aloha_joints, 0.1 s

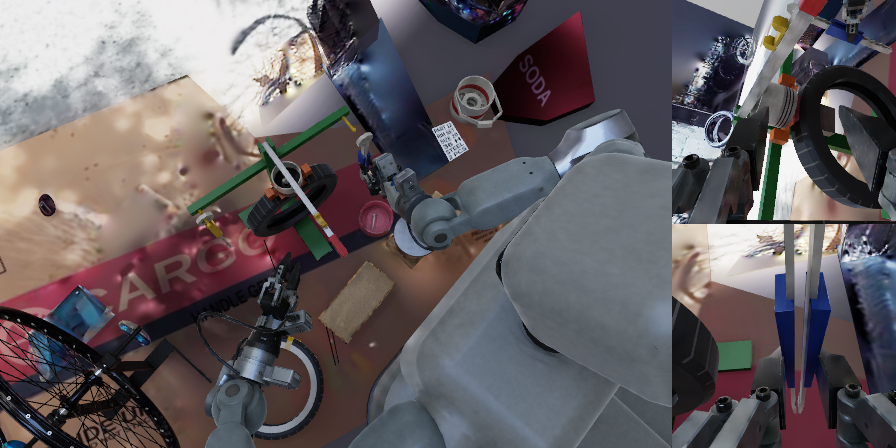R joints -58 48 -33 108 56 7 68, 408 -206 183, 78 -21 -59, -26 -96 0, 19. L joints 37 -13 50 -106 31 -27 -28, 342 107 343, 41 -90 -18, -43 -2 -90, 46. Camera 152 191 1365, 17 -19 -97, -75 -66 0
[0.647, -0.228, 0.864, -1.850, 0.538, -0.480, -0.489, 0.45, -1.020, 0.832, -0.569, 1.891, 0.986, 0.121, 1.193, 0.18]

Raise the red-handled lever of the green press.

[0.504, -0.255, 0.949, -1.843, 0.719, -0.514, -0.519, 0.46, -1.020, 0.832, -0.569, 1.891, 0.986, 0.121, 1.193, 0.10]
